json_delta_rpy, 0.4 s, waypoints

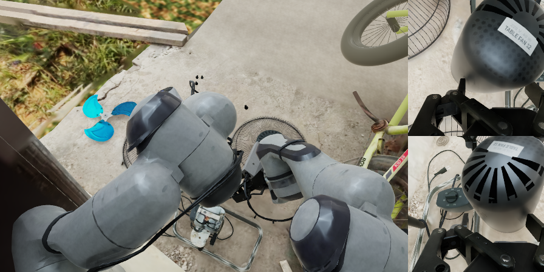R 477 104 93, -36 61 -71, 93 18 -31, 86. L 470 210 87, -10 -53 -84, -96 -18 23, 88. Camera 96 -53 1141, 41 29 -87, 58 -82 0

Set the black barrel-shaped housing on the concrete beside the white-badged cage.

{"right": {"position": {"x": 4.2, "y": 17.2, "z": -2.7}, "rotation": {"roll": 0.5, "pitch": 0.2, "yaw": -0.3}}, "left": {"position": {"x": 2.8, "y": -12.5, "z": -4.3}, "rotation": {"roll": 0.2, "pitch": 1.0, "yaw": 0.5}, "grip": 1.00}}
